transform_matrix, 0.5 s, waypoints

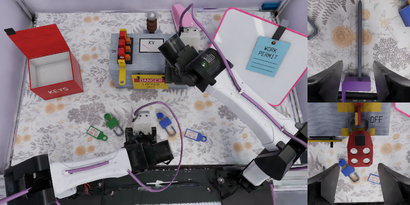R 331 -73 220, 54 -2 -84, -4 -100 0, 61. L 144 65 57, 59 2 -80, 2 -100 -1, 45. Camera 22 27 893, 31 -1 -95, -3 -100 0
right matrix: 0.838 -0.035 0.544 0.331 -0.028 -0.999 -0.021 -0.073 0.545 0.003 -0.839 0.220; gripper: 0.061
left matrix: 0.805 0.018 0.593 0.144 0.007 -1.000 0.020 0.065 0.593 -0.012 -0.805 0.057; gripper: 0.045

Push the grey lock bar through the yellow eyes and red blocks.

right matrix: 0.839 -0.035 0.543 0.331 -0.027 -0.999 -0.022 -0.073 0.544 0.004 -0.839 0.220
left matrix: 0.807 0.010 0.590 0.159 0.009 -1.000 0.005 0.063 0.590 0.001 -0.807 0.019
